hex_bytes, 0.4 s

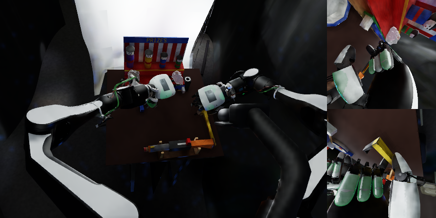R 282 761 495, 11 86 -50, 98 0 21, 14, tips 46 91 66, 47 53 70, 21 76 6, 35 73 -11, 48 72 -25. L 87 746 536, 31 95 -6, 79 -22 57, 32, tips 31 -99 73, 31 -41 76, 20 -73 13, 36 -71 1, 49 -73 -16. Camera 800, 11 83 55, 99 -13 0

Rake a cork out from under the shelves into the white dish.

7F88067D9800800800FFF8008008008008008008008008008008008008008008007CA7BB86D65044135AB00800800800800800800800800800800800800800800800
